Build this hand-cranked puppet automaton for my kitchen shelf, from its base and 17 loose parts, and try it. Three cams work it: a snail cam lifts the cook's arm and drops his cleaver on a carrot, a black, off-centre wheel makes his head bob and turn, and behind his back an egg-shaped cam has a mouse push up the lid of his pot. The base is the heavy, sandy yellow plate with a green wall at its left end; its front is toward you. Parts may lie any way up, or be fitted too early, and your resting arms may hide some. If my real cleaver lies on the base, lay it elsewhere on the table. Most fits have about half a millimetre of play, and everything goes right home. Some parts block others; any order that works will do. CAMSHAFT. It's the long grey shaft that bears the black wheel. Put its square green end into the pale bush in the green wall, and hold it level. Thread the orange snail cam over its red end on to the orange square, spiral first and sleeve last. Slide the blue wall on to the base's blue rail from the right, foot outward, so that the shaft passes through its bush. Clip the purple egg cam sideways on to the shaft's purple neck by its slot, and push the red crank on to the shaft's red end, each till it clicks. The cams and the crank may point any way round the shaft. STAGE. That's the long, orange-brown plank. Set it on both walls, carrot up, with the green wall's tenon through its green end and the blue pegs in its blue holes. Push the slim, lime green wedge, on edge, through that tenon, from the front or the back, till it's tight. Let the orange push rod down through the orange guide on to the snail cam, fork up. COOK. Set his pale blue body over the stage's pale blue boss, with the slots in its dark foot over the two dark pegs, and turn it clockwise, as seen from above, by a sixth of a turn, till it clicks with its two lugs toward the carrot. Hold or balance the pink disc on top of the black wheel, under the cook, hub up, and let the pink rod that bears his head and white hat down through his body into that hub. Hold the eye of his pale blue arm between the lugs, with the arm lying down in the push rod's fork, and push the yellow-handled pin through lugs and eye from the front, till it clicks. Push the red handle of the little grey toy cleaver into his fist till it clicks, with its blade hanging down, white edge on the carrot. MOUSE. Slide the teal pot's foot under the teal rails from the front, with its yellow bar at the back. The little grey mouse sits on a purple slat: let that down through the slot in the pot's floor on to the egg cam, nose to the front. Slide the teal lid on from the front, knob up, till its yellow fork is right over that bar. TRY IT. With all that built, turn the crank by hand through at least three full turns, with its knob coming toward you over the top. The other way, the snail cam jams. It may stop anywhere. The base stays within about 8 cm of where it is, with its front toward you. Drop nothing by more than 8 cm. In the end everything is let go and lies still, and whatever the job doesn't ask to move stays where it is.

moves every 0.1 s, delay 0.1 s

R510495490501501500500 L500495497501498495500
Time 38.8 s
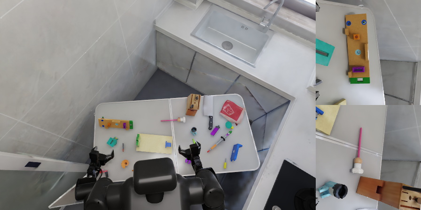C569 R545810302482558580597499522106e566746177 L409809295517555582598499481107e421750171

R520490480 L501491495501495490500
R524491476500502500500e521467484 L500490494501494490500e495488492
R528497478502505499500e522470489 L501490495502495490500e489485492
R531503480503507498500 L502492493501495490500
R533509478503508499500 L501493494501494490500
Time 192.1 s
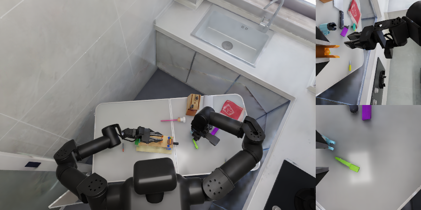C569 R564808309510599494430502428030e607712282 L502780303595529490490499400019e381739264

R503505496504519504500
R502505495504519504500
R504516488502514504500
R505526482501508502500
R504525481500505501500
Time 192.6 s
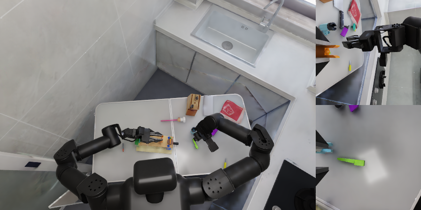C569 R565814306501600499413500450030e613713274 L502780303595529490490499400019e381739264

R502523486
R503521492
R502520493
R501516495
R501513496
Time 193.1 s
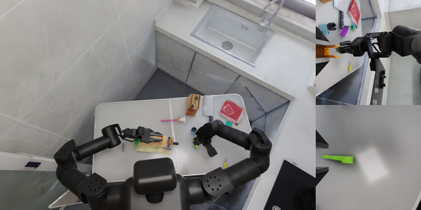C569 R566824302500600498412500453030e614716272 L502780303595529490490499400019e381739264

R502510497
R501509497
R501508497
R501508498
R501508498
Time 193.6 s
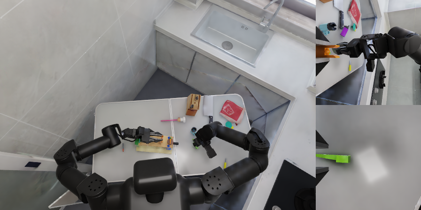C569 R566828301500600498412499453030e613717272 L502780303595529490490499400019e381739264

R501507498
R501504498
R501502499
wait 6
L500502500500499498490
L499504500500499497490
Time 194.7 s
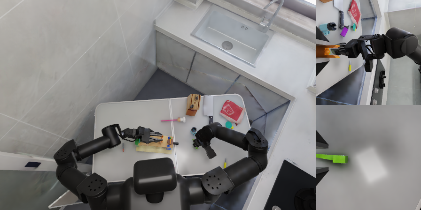C569 R566829300501600498412500452030e613718273 L502780303596528491491500400019e381739264

L499508499
L500509499
L500506498
L500506498
L500508499
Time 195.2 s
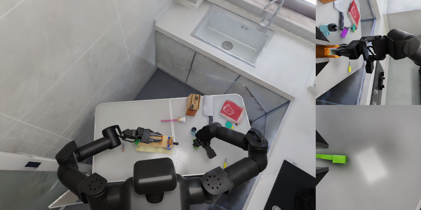C569 R566829300501600498412500452030e613718273 L502783303596526492491500400019e382741263

L499507499
L499510500
L499511500
L499508500
L499507500
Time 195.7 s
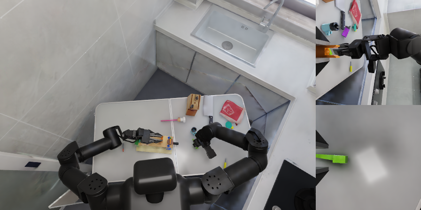C569 R566829300501600498412500452030e613718273 L502787303596526491491500400019e383743263

L499509500
L499507500
L499507500
L499509500
L499507500
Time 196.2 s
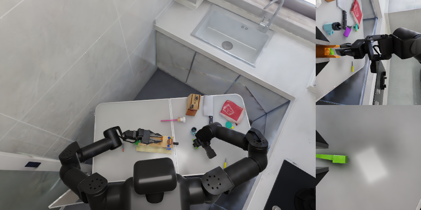C569 R566829300501600498412500452030e613718273 L502790303596526491491500400019e384744263

L499507500
L499509500
L499507500
L499507500
L499509500
